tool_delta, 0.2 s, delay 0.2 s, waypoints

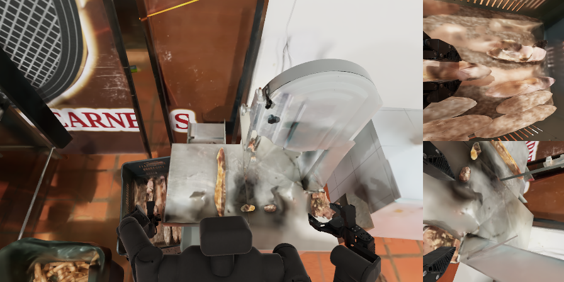R 477 1061 361, -30 60 74, 92 -2 39, 108. L -345 1620 489, -7 87 48, 100 4 8, 31. Camera 1735, 1 83 55, 100 -1 0

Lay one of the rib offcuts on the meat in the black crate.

L493504500499500501469
